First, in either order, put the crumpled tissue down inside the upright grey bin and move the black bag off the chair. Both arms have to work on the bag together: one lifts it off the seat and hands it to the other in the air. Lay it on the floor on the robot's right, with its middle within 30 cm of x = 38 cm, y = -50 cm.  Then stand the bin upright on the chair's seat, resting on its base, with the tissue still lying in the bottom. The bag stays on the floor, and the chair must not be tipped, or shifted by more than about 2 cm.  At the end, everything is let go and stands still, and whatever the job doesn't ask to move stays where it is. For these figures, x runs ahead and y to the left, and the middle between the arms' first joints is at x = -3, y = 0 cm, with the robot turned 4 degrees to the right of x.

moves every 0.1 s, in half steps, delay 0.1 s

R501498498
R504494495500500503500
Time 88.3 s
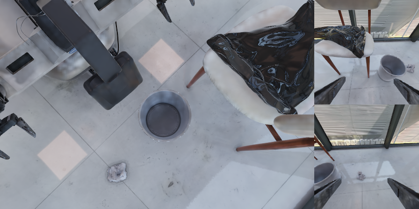C581 R393686249551565444425502434095 L515688360545570445423499436095

R508490488499498504500
R510486482499498507500
R517484477502496510500
R523482473501494511500
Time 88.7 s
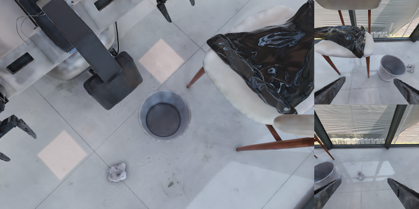C581 R396683246550567445427498432095 L515688360545570445423499436095

R529482467502492513500
R531484461503492515500
R538488453504490517500
R542494449506488518500
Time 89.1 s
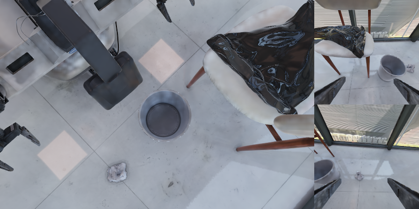C581 R401680239547571448432491427095 L515688360545570445423499436095

R551500447507486519500
R561510444507484519500
R559520437505484522500
R560532433506484524500
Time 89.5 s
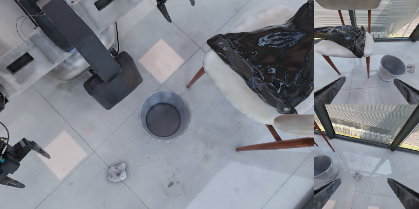C581 R412680229544578456444486419095 L515688360545570445423499436095

R563544427506486524500
R569560432508482525500
R570574437508480525500
R569588441509480523500
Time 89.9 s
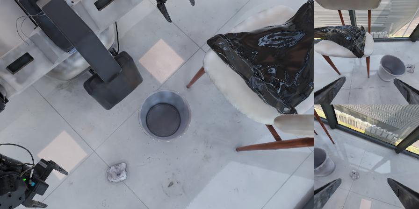C581 R426688215538584462458479412095 L515688360545570445423499436095

R565602445509480523500
R563614451509480523500
R561624460509478523500
R556634469509478523500
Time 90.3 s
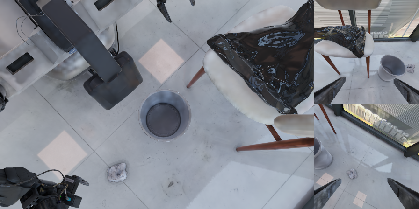C581 R439706205531590470475477406095 L515688360545570445423499436095

R548642478510478522500
R542648488510478522500
R534650497509478521500
R527650505510478519500
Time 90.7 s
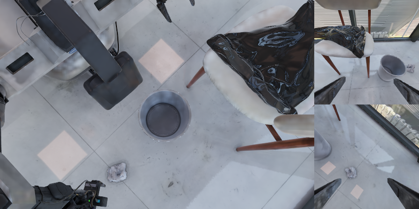C581 R448731201524595479495479402095 L515688360545570445423499436095

R519650514510480519500
R511644520508480518500
R504638530508480515500
R499628531508482515500
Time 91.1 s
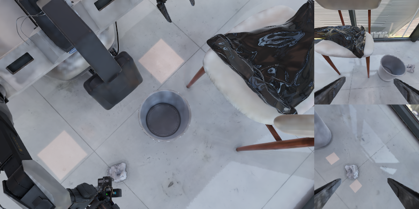C581 R451757204517598486512484402095 L515688360545570445423499436095

R497618531507484514500
R494604532506486511500
R487592534505488510500
R488578529503490508500
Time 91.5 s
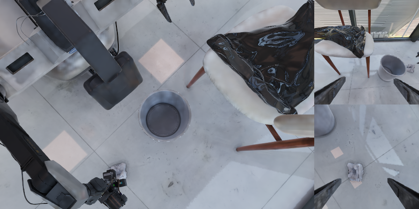C581 R451776210511599492523489403095 L515688360545570445423499436095

R490562523502492507500
R494544516502494504500
R498526509
R499512502
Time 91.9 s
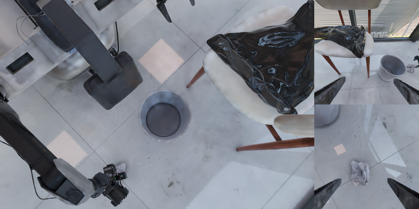C581 R449785214509599494528492404095 L515688360545570445423499436095

R503504497
R503500497
hold
hold
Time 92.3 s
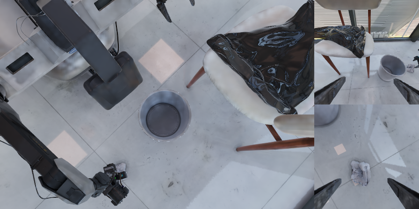C581 R449786214509599494528492404095 L515688360545570445423499436095

hold
R503518497499496502467
R504534498499494502467
R499552502500494503481
R496564505502494504500
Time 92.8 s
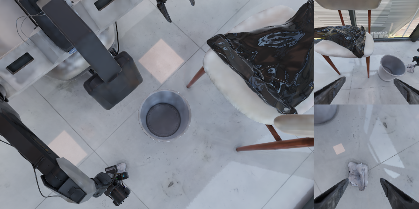C581 R451790213510599493531490405063 L515688360545570445423499436095

R495556503
R493544505
R493528502
R496518499
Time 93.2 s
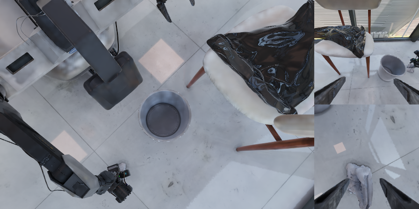C581 R452798213509599494533491406062 L515688360545570445423499436095

R494510498499500502460
R494506498500500503460
R494502498500500503460
R495502496499500502471
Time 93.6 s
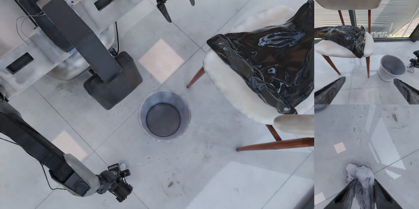C581 R452799213509599494533491406026 L515688360545570445423499436095

R494502498499500502475
R494502498499500502477
R495502496500500500478
R497500497500500500478
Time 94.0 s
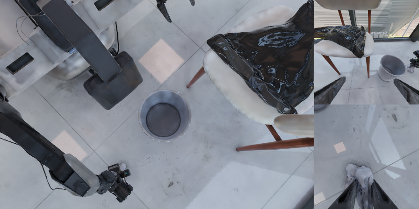C581 R452799213509599494533491406023 L515688360545570445423499436095

R497500497
R500484500
R505466504
R518440516500500497490
R540416521498500493490
R560396531499498489490
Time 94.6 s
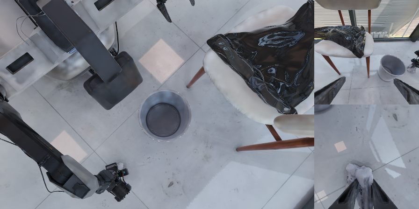C581 R451792216507600493533492406022 L515688360545570445423499436095

R568388537499498486490
R567388539498500487490
R567390542499498489490
R567392545500498487490
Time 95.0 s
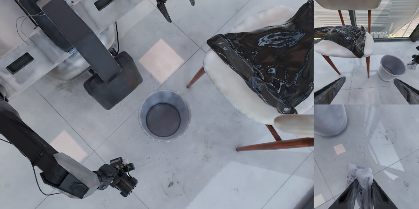C581 R462774223513599492533488406022 L515688360545570445423499436095

R565392548500498487490
R563394549500498487490
R565396550500498487490
R556410543501498490490
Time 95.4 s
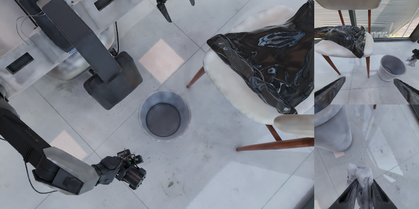C581 R473755232519598491533485407022 L515688360545570445423499436095

R547424538501498490490
R530454520501498493490
R515476510
R506490502
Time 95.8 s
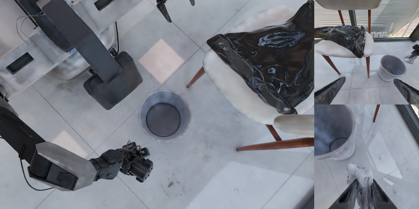C581 R478747237523597491533484407022 L515688360545570445423499436095

R503494503
R505494504
R505494504
R503494503
